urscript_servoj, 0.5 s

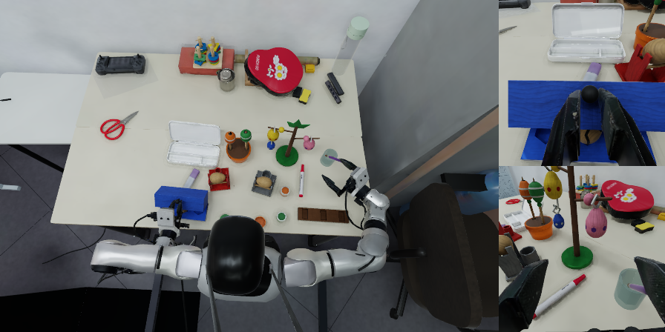R joints -35 -86 65 27 99 -31 61, 324 -279 151, 69 71 -17, 72 -70 -1, 82. L joints -17 109 -103 -39 -34 -64 57, 186 238 108, 95 -4 -31, -4 -100 0, 16. Camera -5 -18 1004, 35 2 -94, 6 -100 0
servoj([-0.6133, -1.5021, 1.1307, 0.4763, 1.7198, -0.5398, 1.0726]) # right
rq_move(1) # right
servoj([-0.2886, 1.9039, -1.7986, -0.6871, -0.5991, -1.1153, 1.0004]) # left
rq_move(206) # left

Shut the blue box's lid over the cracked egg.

rq_move(0) # right
servoj([-0.1881, 1.7462, -1.8501, -0.5237, -0.3067, -1.1869, 1.2698]) # left
rq_move(226) # left
